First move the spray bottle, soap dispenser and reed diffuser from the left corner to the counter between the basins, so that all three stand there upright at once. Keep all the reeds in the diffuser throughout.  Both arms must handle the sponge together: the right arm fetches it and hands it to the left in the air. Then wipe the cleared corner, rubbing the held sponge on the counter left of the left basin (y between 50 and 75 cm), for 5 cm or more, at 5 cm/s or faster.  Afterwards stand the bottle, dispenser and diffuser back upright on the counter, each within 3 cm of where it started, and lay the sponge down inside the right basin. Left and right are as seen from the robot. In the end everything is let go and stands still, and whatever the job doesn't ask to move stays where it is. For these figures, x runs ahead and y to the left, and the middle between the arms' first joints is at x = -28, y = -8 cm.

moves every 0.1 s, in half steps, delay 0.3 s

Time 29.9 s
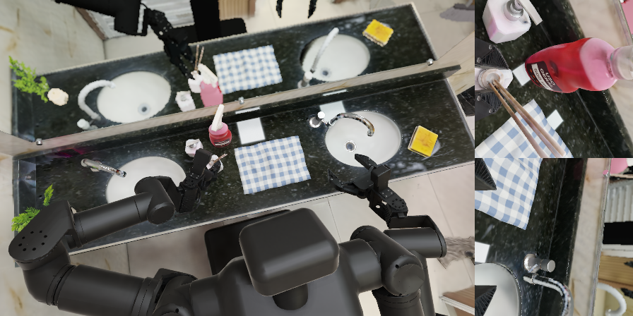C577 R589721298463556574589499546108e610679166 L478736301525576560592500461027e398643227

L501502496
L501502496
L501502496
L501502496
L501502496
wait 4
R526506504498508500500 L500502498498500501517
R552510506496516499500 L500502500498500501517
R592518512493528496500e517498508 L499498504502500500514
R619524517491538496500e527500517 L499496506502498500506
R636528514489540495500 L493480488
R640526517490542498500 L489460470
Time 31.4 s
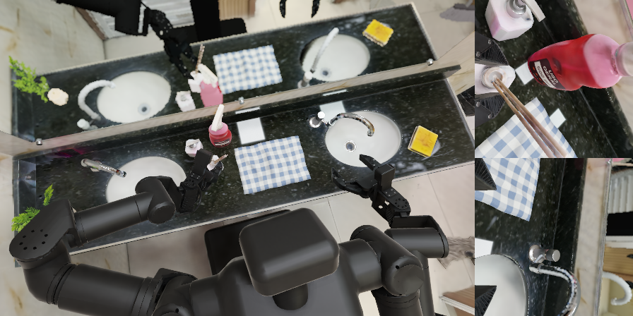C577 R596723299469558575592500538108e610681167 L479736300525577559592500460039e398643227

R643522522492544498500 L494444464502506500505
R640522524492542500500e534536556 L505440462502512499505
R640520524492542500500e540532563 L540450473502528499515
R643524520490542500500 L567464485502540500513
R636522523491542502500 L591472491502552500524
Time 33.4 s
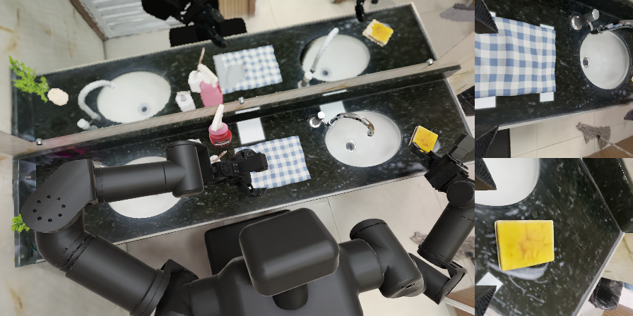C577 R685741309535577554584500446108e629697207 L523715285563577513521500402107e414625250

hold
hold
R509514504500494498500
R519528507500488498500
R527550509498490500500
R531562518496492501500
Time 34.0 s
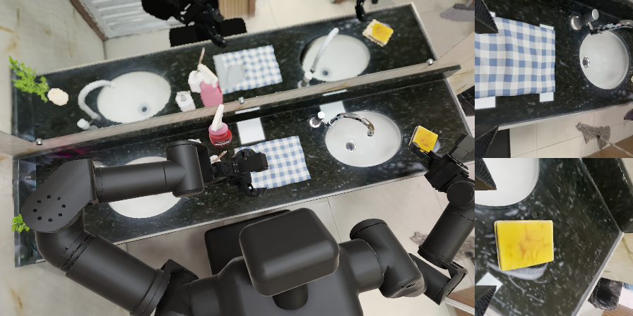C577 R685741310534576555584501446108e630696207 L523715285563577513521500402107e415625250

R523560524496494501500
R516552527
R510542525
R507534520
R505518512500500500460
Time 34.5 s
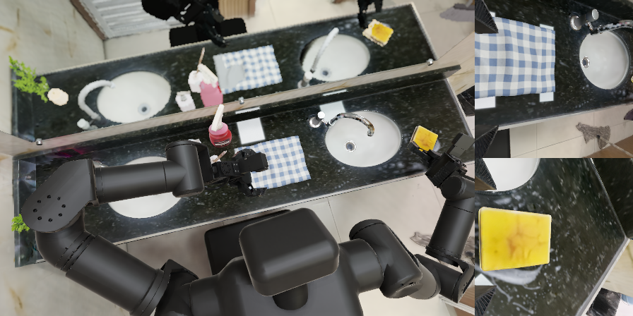C577 R691752315531576557588500453108e634692208 L523715285563577513521500402107e415625250

R501508504500500502460
R500502500500500502461
R499502498500500500475
R499506496500500500488
R499506498500500500488
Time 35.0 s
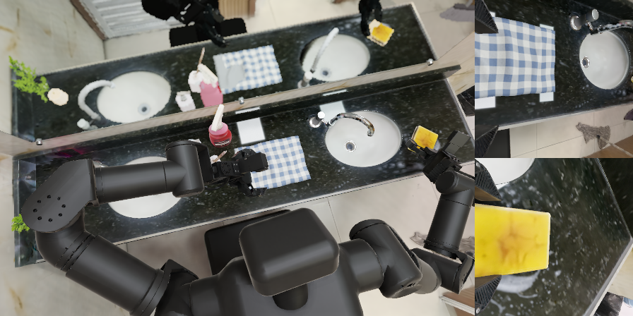C577 R693757319530576557588500453084e635692212 L523715285563577513521500402107e415625250

R499484498498500501488
R499462498
R501446502
R505444505
R503464503
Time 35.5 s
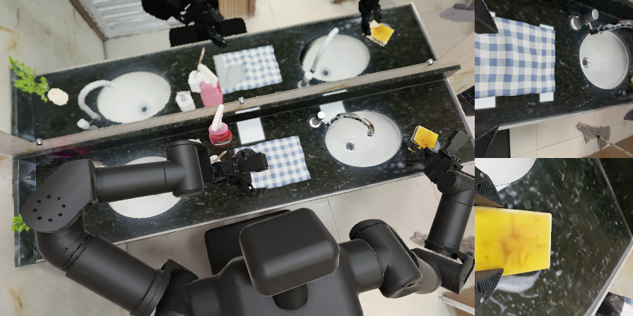C577 R692755318530577556588500453078e636692212 L523715285563577513521500402107e415625250

R503484503
R502496500
hold
hold
hold
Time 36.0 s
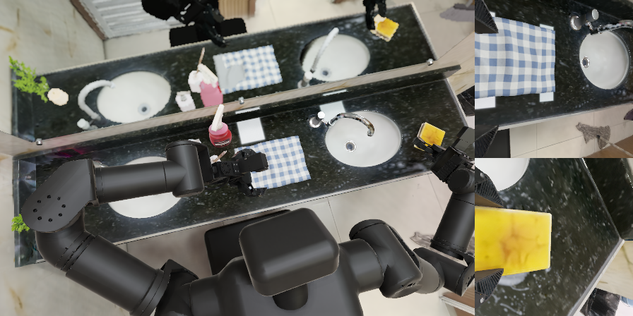C577 R693747318530577556588500453078e637690211 L523715285563577513521500402107e415625250

hold
R476496496502490499490
R453496491502478499490
R419500476498460500490
R394498470498448500490
R379498463497442497490
R376500458497440497490
R370500458497440497490
R368502458497440497490
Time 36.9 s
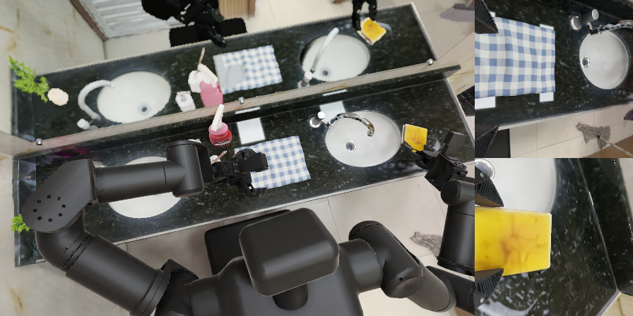C577 R673745316510576565599501483078e638683200 L523715285563577513521500402107e415625250

R363498461496438499490
R361496460496438499490
R361492464498440500490
R361490464498442500490
R360488468498442500490
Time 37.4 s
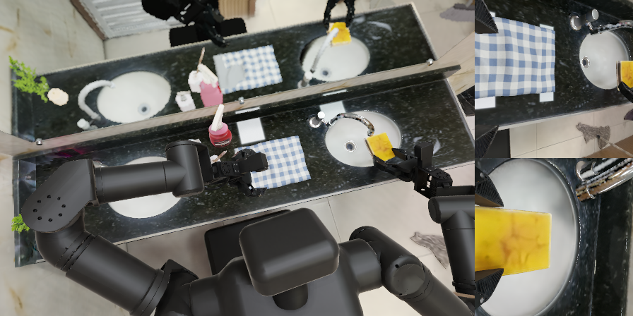C577 R639743308476576560592500538078e640669189 L523715285563577513521500402107e415625250

R359486470498442500490
R359484470498442500490
R359482470500444500490e526492554
R359480472500446500490e527498568
R356476475500446500490
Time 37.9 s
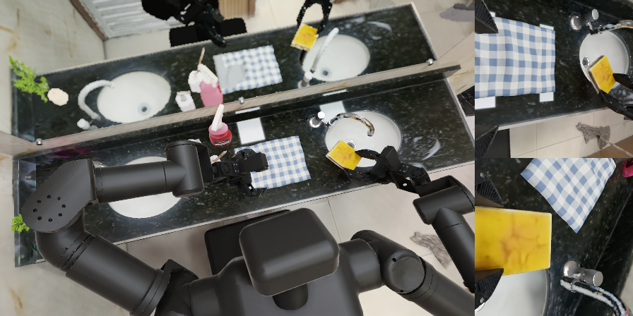C577 R604739300449577539561500579078e645661194 L523715285563577513521500402107e415625250

R359474478500446500490
R360474476500446500490
R364476477500448500490
R369476479502450500490
R403484483502460499490
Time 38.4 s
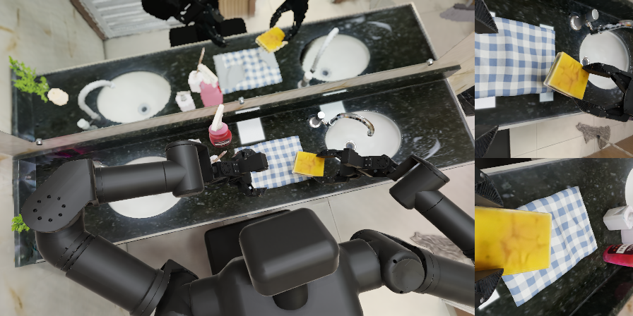C577 R568734293437577511517500599078e651657215 L523715285563577513521500402107e415625250

R435490488500472498490
R470496497500488498490
R491500502
hold
hold
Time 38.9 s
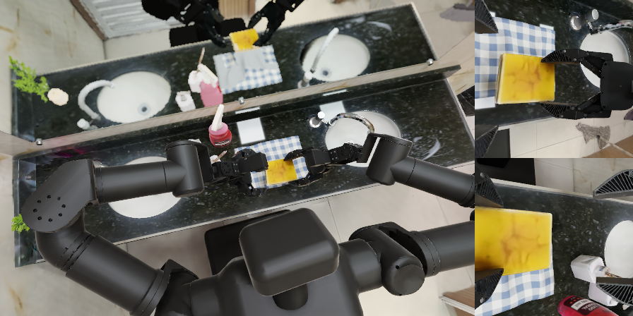C577 R543729289437577490484500599078e650649247 L523715285563577513521500402107e415625250

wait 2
L514516503
L529532507
L539548507
L545556509
L538550505
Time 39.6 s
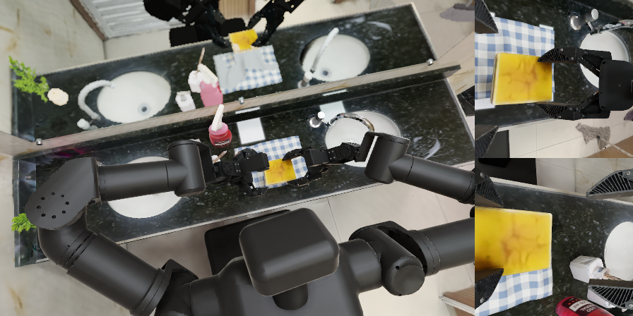C577 R543729289437577490483499599078e650648249 L525717285563577514521500402107e416626252

L530540503
L514520503500498500460
L502508499500500500460
L498502500500500500461
L498502500498500500478
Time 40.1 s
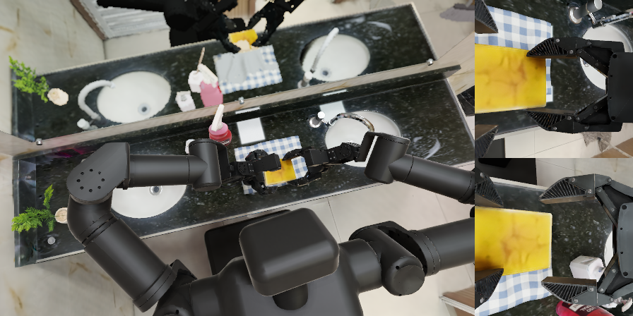C577 R543729289437577490483499599078e650648249 L534728287563577513521500402105e425633262

R498496500 L499502498498500500488
L499502498500498500488
L499502498500498500488
hold
hold
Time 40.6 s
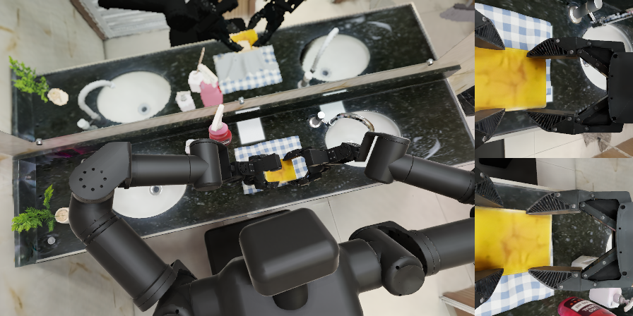C577 R543730289437577490483500599078e650648249 L535728287563576514520501402076e425634262

hold
R498498500500500502532
R500498500500500502532
R502502500498500500526
R504506501499500498512
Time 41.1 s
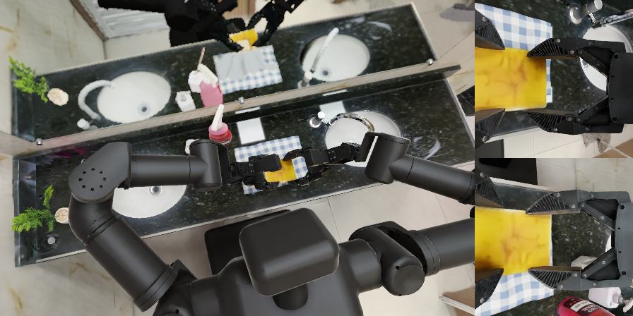C577 R543729289437577490483500599080e650648249 L535728287563576514521500402076e425634262

R516492504 L479500495500492500490
R528474505 L454502487500484500490
R537452509 L416508472500472500490
R545440511 L394510462500464500490
R540446514 L379512454498458500490
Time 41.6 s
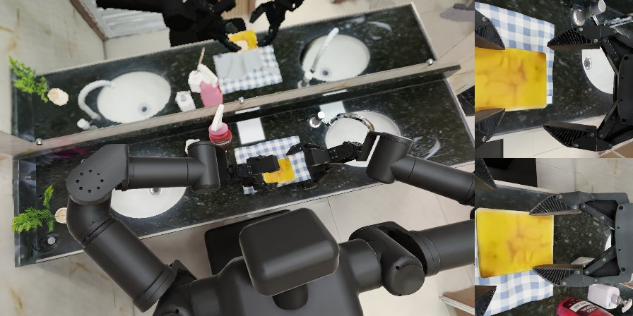C577 R545727289437577488482500598109e650649247 L532729286563576516525500403076e421635259

R530458513 L375510455498456500490
R515478508 L371512456498454500490
R503494503 L372512461500452500490
L370512467500450500490
L371510471500448498490
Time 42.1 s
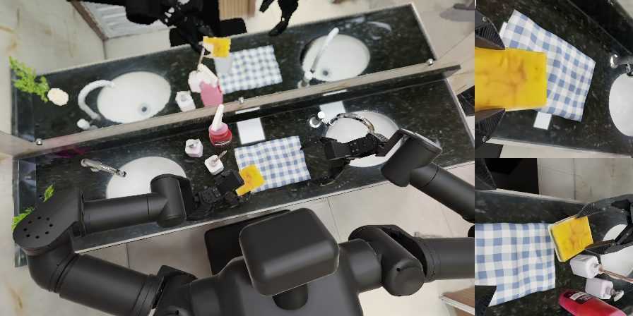C577 R554716291437577489483500599109e653654235 L502732277553577537557500418076e401641230

L372510477500446498490
L369510481500444498490
L365510488500442498490
L361512489500442500490
L358516492500442500490
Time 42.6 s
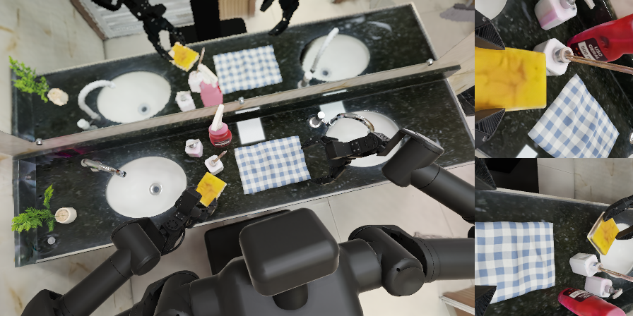C577 R554716291437577489483500599109e653654234 L468735270531577556587501451076e399657176

L358516492500440500490
L357516494500442502490
L356514498501444502490
L356514500502444500490e525538492
L358516499502446500490e516542504
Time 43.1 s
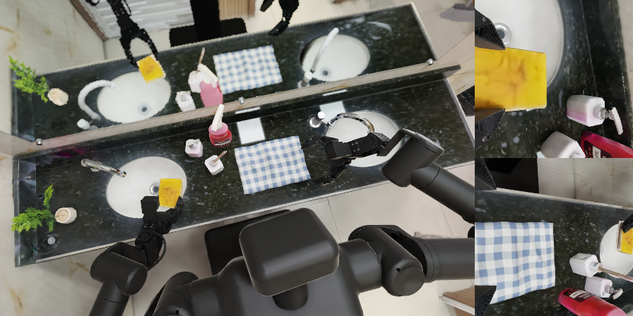C577 R554716291437577489483500599109e653654234 L434739267499577564600500501076e416663151

L360514501502448500490
L360514501502448500490
L360516501501450502490
L361516503502452500490
L363516504502454500490
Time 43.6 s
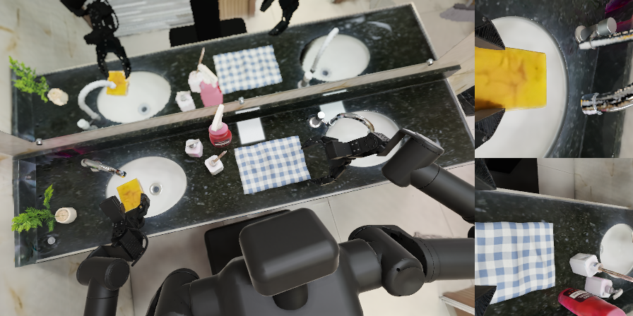C577 R554716291437577489483500599109e653654234 L398744265469577556588500548076e420672151

L363514504501454502490
L390526504500462500490
L417536505500472500490
L454542503500484500490
L481542502502494500490
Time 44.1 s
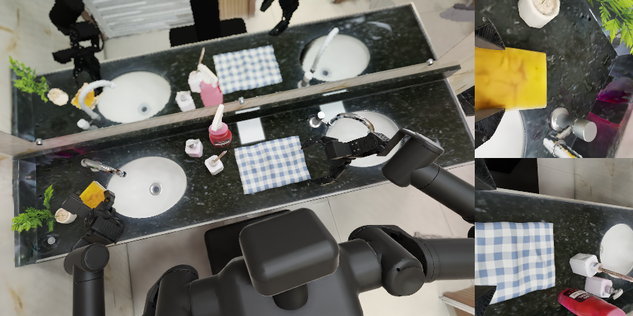C577 R554716291437577489483500599109e653654234 L364749265448577538560500580076e415679160

L495526503
L501516496
L503510495
L503510495
L503510495
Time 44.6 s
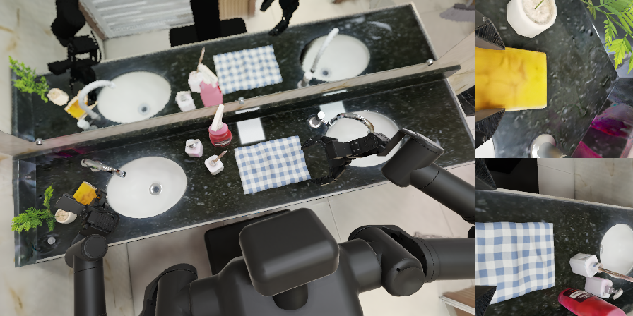C577 R554716291437577489483500599109e653654234 L355756266444576534552499586076e413683167

L503510495
L503510495
L503510495
L491506510498502500490
L480502524498506500490
L464504547498510500490
L450506562498512500490
L458508554497512497490
L468510538497508497490
L495510503498502500490
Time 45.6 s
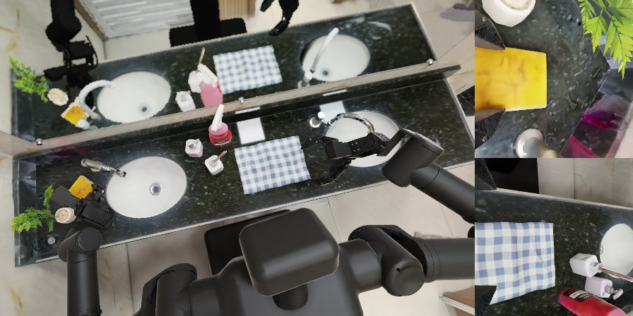C577 R554716291437577489483500599109e653654234 L349755274446575537556500583076e409681173

L519506474498496500490
L543508442498490500490
L557510425499486498490
L549512432499488498490
L540512446499492498490
